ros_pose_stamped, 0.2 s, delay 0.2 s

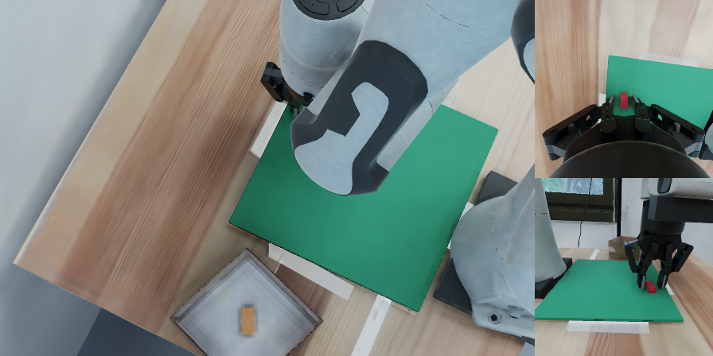R 284 -56 33, -2 0 -100, -99 -13 2, 35. Camera 181 292 1077, 11 -23 -97, -90 -44 0
pose: {position: {x: 0.2844, y: -0.0559, z: 0.0335}, orientation: {x: 0.750, y: -0.661, z: -0.009, w: 0.005}}
gripper: {position: 0.0349}

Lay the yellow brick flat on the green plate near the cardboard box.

pose: {position: {x: 0.2866, y: -0.0465, z: 0.0635}, orientation: {x: 0.753, y: -0.657, z: -0.012, w: 0.008}}
gripper: {position: 0.0346}
